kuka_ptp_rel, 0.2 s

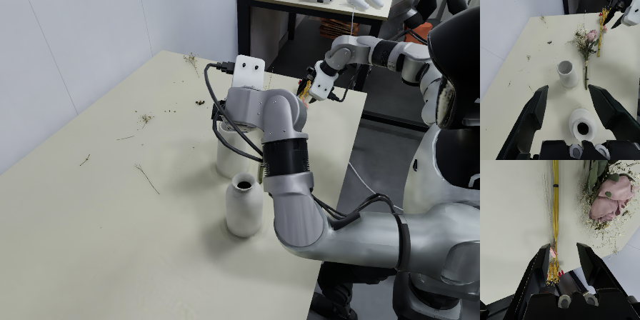R joints -49 -85 41 40 -3 -31 51, 307 -378 76, 45 1 -90, 89 13 44, 38. L joints -96 32 -29 8 -14 73 -58, 370 -29 236, 39 -67 -63, -92 -34 -21, 60. Camera 172 432 606, 28 -66 -70, -92 -38 0

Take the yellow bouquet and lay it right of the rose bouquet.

R: PTP_REL {A1 0.16, A2 -1.10, A3 -0.24, A4 -1.04, A5 0.87, A6 0.25, A7 0.66}
R: GRIP(40.4)
L: PTP_REL {A1 0.10, A2 0.02, A3 -0.04, A4 0.03, A5 -0.02, A6 0.10, A7 -0.03}
L: GRIP(60.2)
